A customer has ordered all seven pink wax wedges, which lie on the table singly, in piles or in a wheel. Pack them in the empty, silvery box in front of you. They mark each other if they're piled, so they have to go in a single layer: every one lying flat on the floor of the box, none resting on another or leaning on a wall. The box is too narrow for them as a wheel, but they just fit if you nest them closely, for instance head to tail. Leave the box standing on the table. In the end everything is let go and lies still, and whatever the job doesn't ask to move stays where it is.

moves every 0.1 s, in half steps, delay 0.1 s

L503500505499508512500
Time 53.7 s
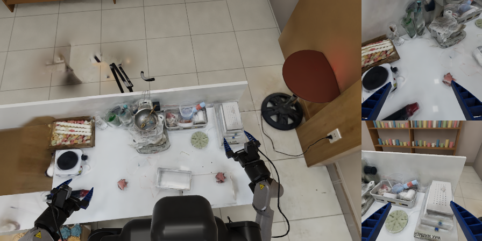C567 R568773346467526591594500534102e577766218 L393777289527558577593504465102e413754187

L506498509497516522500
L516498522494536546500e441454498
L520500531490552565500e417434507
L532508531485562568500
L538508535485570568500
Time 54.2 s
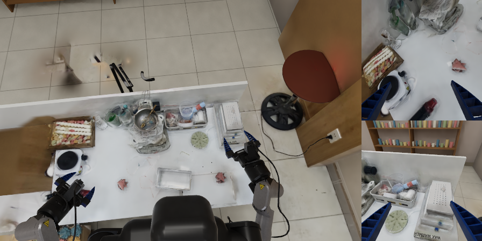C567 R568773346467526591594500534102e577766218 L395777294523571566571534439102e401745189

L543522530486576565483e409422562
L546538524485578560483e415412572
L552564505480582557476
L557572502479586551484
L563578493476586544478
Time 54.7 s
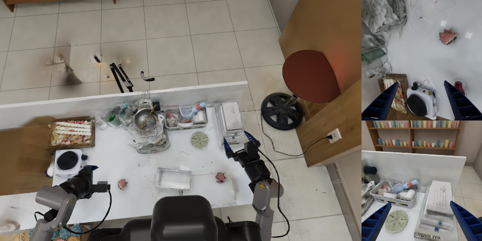C567 R568773346467526591594500534102e577766218 L407788299514591540489542410075e382729208

L562578487475588540485e472456629
L564576479472590533492e493490627
L562574478473590529500
L556576485477578520500
L552576489479562512500
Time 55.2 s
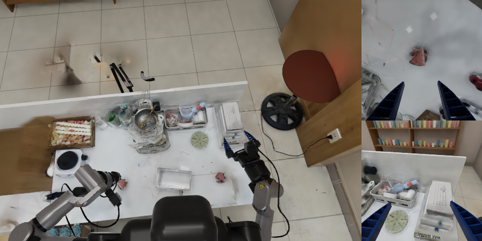C567 R568773346467526591594500534102e577766218 L422808294504599509416508446057e379727237

L528568492486538507500e525526554
L519558496491520502500e514506538
L500538498495510503500
L502524500
L500512502
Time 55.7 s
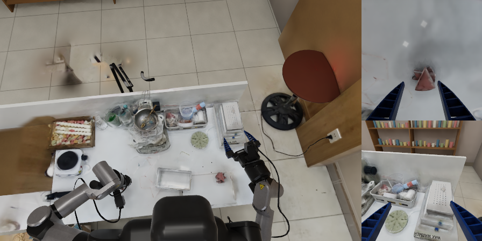C567 R568773346467526591594500534102e577766218 L428823293500600499405500469057e384735247

L502504500e497492505
Le497490505
hold
hold
hold
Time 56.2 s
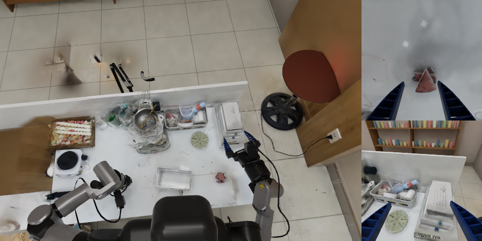C567 R568773346467526591594500534102e577766218 L428824293500600499405500469057e384734248

L495514497500498500490
L490526492500498500490
L488534487500498500482
L492536488500498500487
L498528491498498500483e501498504
L501518496498500500489e500494508
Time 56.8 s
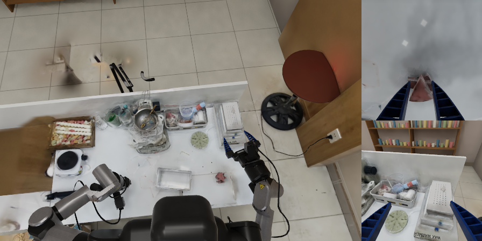C567 R568773346467526591594500534102e577766218 L426830291500600500405500467033e384736246

L498506502500502500476
L498502500502500500481
L498500500500500500492
L500500498500500500495
L500500500500500500495
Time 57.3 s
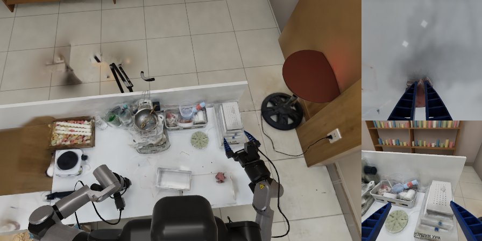C567 R568773346467526591594500534102e577766218 L426832291500600500405500467012e384735247

L500500500500500500495
hold
hold
L514480503500494500490
L525460505500486500490
L557436518502472500490
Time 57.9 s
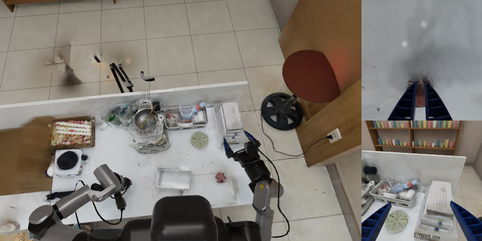C567 R568773346467526591594500534102e577766218 L427829291500600499407500464012e385735249

L581420523502460500490
L614438533503458497490e549518576
L623464537502454498490e567516596
L628484533500454500490
L628494533500456500490
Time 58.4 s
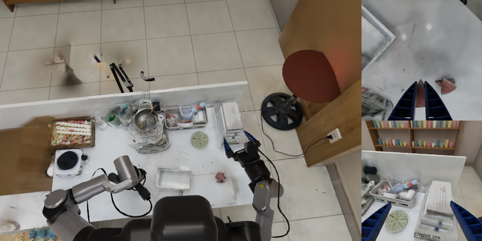C567 R568773346467526591594500534102e577766218 L452816297500600499430500429012e396738264

L622498532502456500490
L618498531502456500490
L597498525500462500490e588488558
L577498521500470502490e575488543
L546510514502482502490
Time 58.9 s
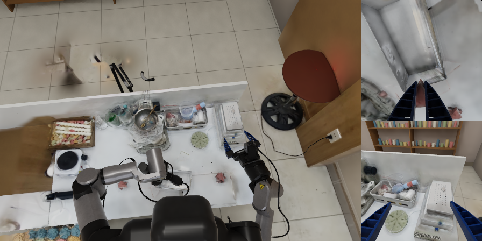C567 R568773346467526591594500534102e577766218 L480816304501600500465500406012e418738283

L527518506500490500490
L508520502e510486512
L504516499e505474515
L495506505
L497502503
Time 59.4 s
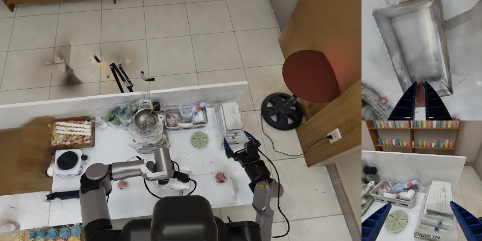C567 R568773346467526591594500534102e577766218 L486819305501600500471500404012e425736286

hold
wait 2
L500510500
L500522500
L499542496500502500490
L499554494e511498504
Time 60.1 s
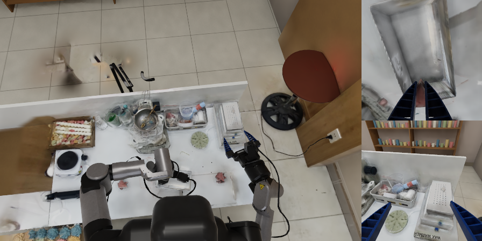C567 R568773346467526591594500534102e577766218 L485823306501600500471500404012e425737286

L497550493e513494507
L495540503
L500532500
L499526496
L498516500500504500490
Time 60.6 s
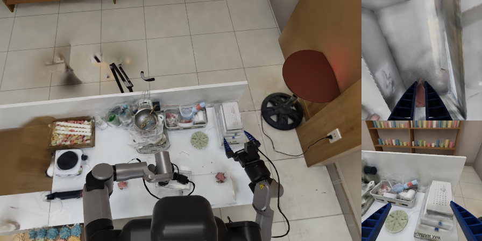C567 R568773346467526591594500534102e577766218 L485833305501600500471500404012e428738286

L496508501500506500490e505490507
L496506501500506500490e505486507
L492504507502506502490
L495504503
hold
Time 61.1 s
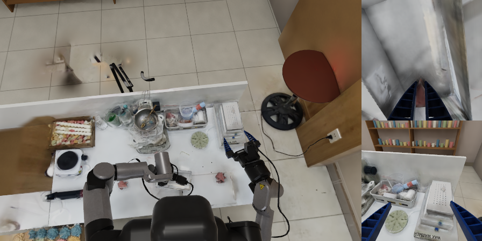C567 R568773346467526591594500534102e577766218 L484835306500600500467500406012e428737287

hold
hold
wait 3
L500500500500500500514
L500498500500500500508
L498478502500500500505
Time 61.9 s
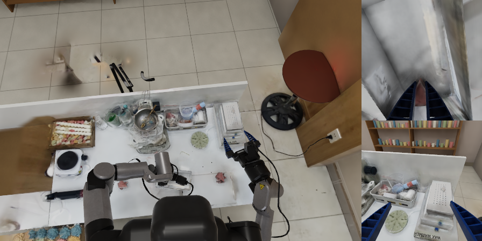C567 R568773346467526591594500534102e577766218 L484835306500600500466500406018e428736287

L498458500
L478428497
L457410493500502500500
L421428489
L397454482500504498500e402442473
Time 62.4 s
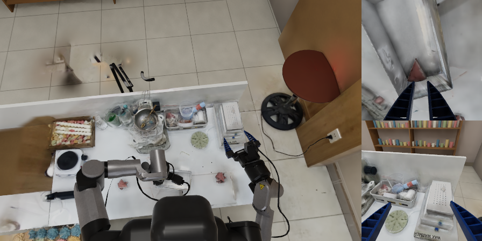C567 R568773346467526591594500534102e577766218 L477821304500600500465500406020e419728287

L377482474498502500506e396450453
L369494472500502502506
L368502468500502502508
L370502466498500500505
L392510471498500500507
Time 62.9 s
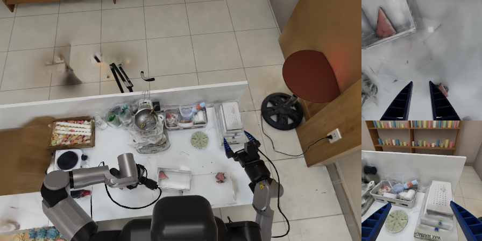C567 R568773346467526591594500534102e577766218 L446816299501600501462501408029e395717275

L411516475498500502505
L446532482e477512464
L468546489e490530479
L488538491
L497526495
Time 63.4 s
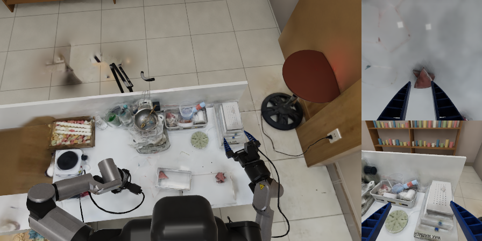C567 R568773346467526591594500534102e577766218 L430823295500600500461500408034e386716264

L500514498
L501506496
hold
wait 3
L497514497
L497526495500496500500
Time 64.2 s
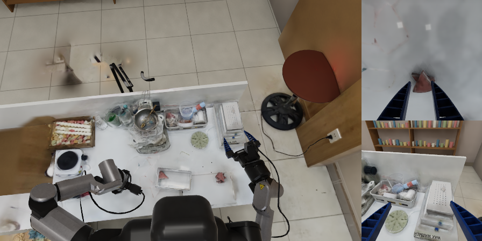C567 R568773346467526591594500534102e577766218 L430826295500600500461500408034e387718264

L497534493500496500496
L499534494
L499524496500498500495
L498516498
L500508500500500500478
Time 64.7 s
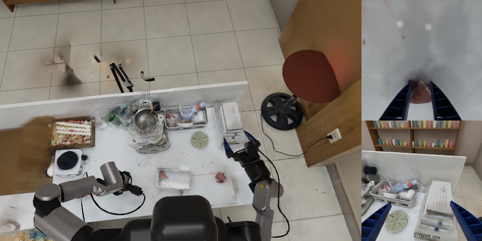C567 R568773346467526591594500534102e577766218 L429833294500600500463500407029e388722264

L500504498500500500479
L500502498500500500490
L500500498498500500495
L500500498498500500495
L500500500500500500495
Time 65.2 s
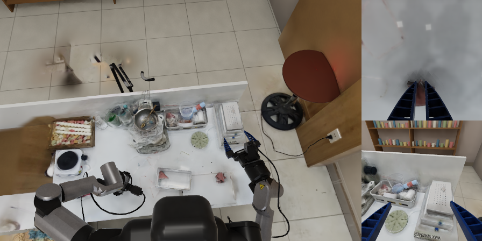C567 R568773346467526591594500534102e577766218 L429834294500600500463500407013e388722264

L500500500500500500504
hold
L500500498500500500490
L514480501500494500490
L526460502500488500504
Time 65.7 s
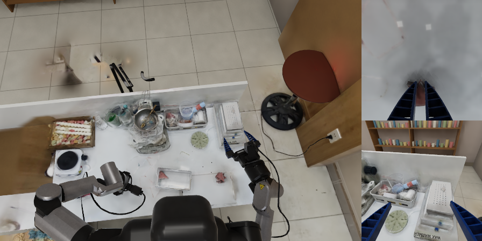C567 R568773346467526591594500534102e577766218 L430833294500600500465500406013e388722265

L559428513502474498500
L583410516502464500500
L616428523502462498500
L630452524502460498500
L637476519502460498500
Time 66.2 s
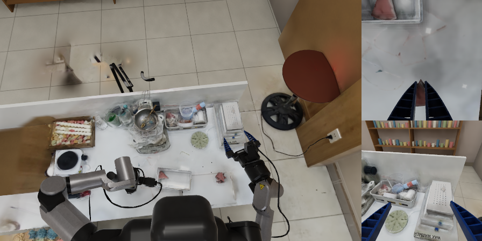C567 R568773346467526591594500534102e577766218 L449818296500600499495499400013e395722273

L632490522502460498500
L629496519500460498500
L624496521500458500500
L605496516502464500500
L583496512502472498500e578492529
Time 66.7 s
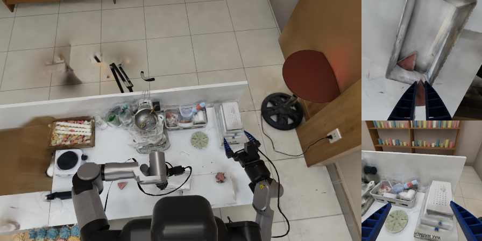C567 R568773346467526591594500534102e577766218 L482816300500600500534500406013e420732287

L549508510500482500500e550480523
L527516510502492500500
L507518506
L503516503
L500510502e508480510
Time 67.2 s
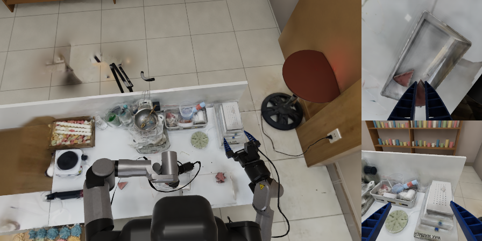C567 R568773346467526591594500534102e577766218 L491819301500600501545500411013e431731290

Le508476510
L496496507
L497498503
hold
hold
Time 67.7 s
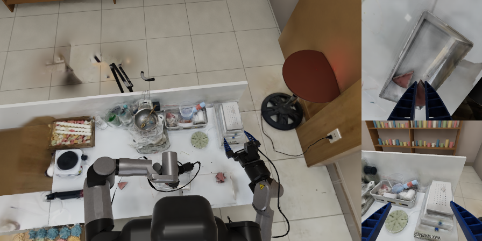C567 R568773346467526591594500534102e577766218 L492820301500600500545500411013e432729291

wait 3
L502512500
L502524500
L500542500
L500554498e519514498
L501552496e519512498
L498542500
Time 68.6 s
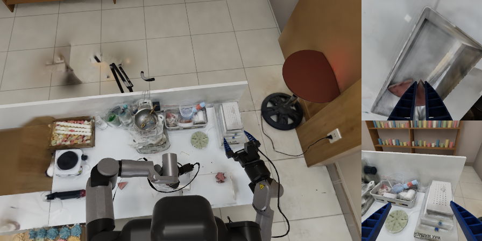C567 R568773346467526591594500534102e577766218 L492828301501600500545500411013e433732290

L500532500
L498526498
L498516498500506500500
L493508496500512500500
L487504493500518500500
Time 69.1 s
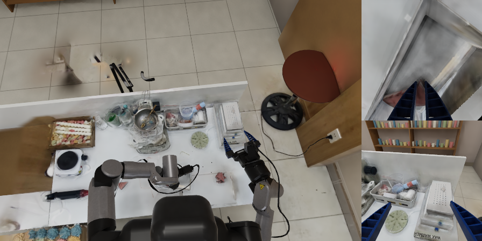C567 R568773346467526591594500534102e577766218 L491834302501600501543500410012e435734290

L479502493500524502500
L483504494500520502500
L490504498500512500500
L496502499500506500500
hold
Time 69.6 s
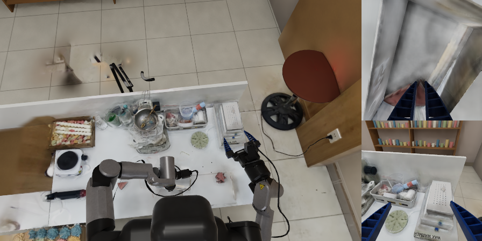C567 R568773346467526591594500534102e577766218 L488835300500600500528500404012e433733290

hold
hold
L500500500500500500514
L500500500500500500506
L500484500
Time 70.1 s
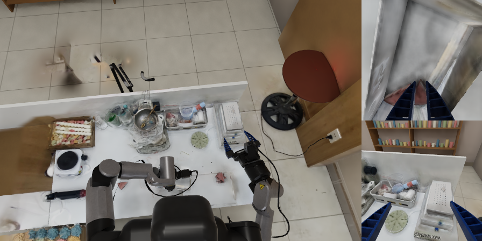C567 R568773346467526591594500534102e577766218 L488835300500600500528500404019e432733290

L500468500
L485438503
L467414501500496498500
L436424503500490498500
L414446500500488500500
